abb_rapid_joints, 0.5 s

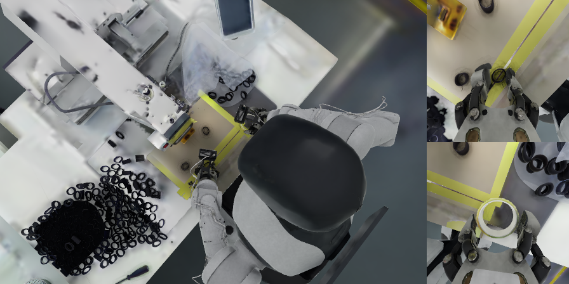R joints -118 -47 80 -139 -66 17 62, 255 -204 64, 47 18 -87, 37 -93 1, 92. L joints 101 -72 -58 -119 90 -20 -54, 269 44 22, 39 -44 -81, -82 -56 -10, 29. Camera 178 111 1313, 11 -12 -99, -75 -66 0
T_ROB_R: MoveAbsJ [-117.5,-47.1,79.5,-139.2,-66.2,16.6,61.9], vmax, fine, tool0;
T_ROB_R: g_MoveTo 91.9;
T_ROB_L: MoveAbsJ [100.8,-71.8,-58.0,-118.8,90.0,-20.4,-54.0], vmax, fine, tool0;
T_ROB_L: g_MoveTo 29.2;

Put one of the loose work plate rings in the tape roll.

T_ROB_R: MoveAbsJ [-101.7,-53.5,61.7,-135.1,-73.9,13.1,69.7], vmax, fine, tool0;
T_ROB_R: g_MoveTo 70.2;
T_ROB_L: MoveAbsJ [105.0,-68.4,-64.5,-128.3,85.0,-19.9,-59.1], vmax, fine, tool0;
T_ROB_L: g_MoveTo 10.1;
